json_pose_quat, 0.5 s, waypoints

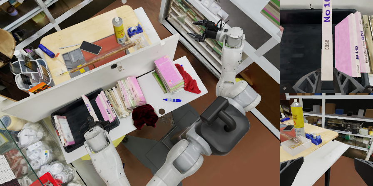R 456 -414 239, 90 33 -28, 35 -94 2, 80. L 427 399 195, 45 -13 -88, -27 -96 1, 11. Camera 156 313 1296, 20 -19 -96, -69 -73 -1
{"right": {"position": [0.456, -0.414, 0.239], "rotation": [0.098, -0.787, -0.150, -0.591], "gripper": 0.080}, "left": {"position": [0.427, 0.399, 0.195], "rotation": [0.037, 0.961, -0.129, 0.241], "gripper": 0.011}}

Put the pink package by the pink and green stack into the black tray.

{"left": {"position": [0.424, 0.407, 0.091], "rotation": [0.032, 0.964, -0.128, 0.233], "gripper": 0.000}}
